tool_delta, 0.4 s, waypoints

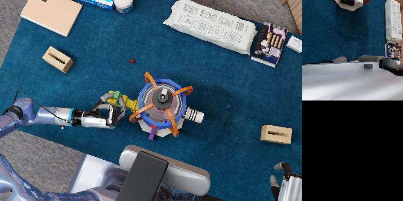R 373 1079 -40, -35 76 55, 29 -47 83, 21, tips -23 85 132, -28 124 132, -29 84 76, -47 87 73, -63 88 64. L -110 1121 200, 50 26 83, 86 -6 -50, 14, tips 32 89 131, 37 123 129, 36 85 76, 53 87 71, 71 91 66. Camera 1363, 0 99 17, 100 0 0

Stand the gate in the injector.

R500500500500500500506t500500500i500500500 L493500502500500499486t500500500i500500500
